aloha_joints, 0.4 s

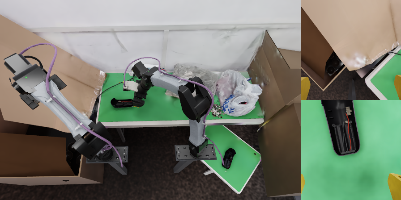R joints 40 110 82 -44 -16 -43, 301 79 102, 7 41 -91, 100 -9 3, 93. L joints 48 72 95 -80 0 0, 183 429 328, 36 39 -85, 74 -67 0, 92. Camera -194 20 899, 51 -2 -86, -3 -100 1
[0.832, 1.263, 1.652, -1.402, 0.000, -0.005, 0.99, 0.694, 1.911, 1.434, -0.760, -0.281, -0.743, 1.00]

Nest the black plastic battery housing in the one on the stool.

[0.832, 1.263, 1.652, -1.402, 0.000, -0.005, 1.00, 0.731, 2.110, 1.684, -0.855, -0.384, -0.885, 1.00]
